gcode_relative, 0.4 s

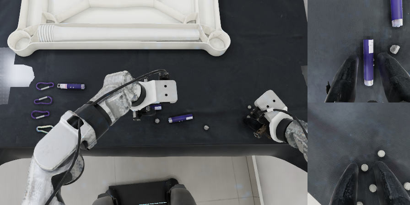R 275 -293 12, 47 33 -82, 57 -82 0, 19. L 327 -41 25, -3 -38 -93, -100 3 1, 26. Camera 149 -8 719, 26 -5 -96, -11 -99 3

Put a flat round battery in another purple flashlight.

T1 G91 G1 X0.6 Y0.2 Z0.2 A0.0 B0.0 C0.0 S19.4
T2 G91 G1 X-0.4 Y-0.4 Z-3.6 A0.0 B0.0 C0.0 S26.6
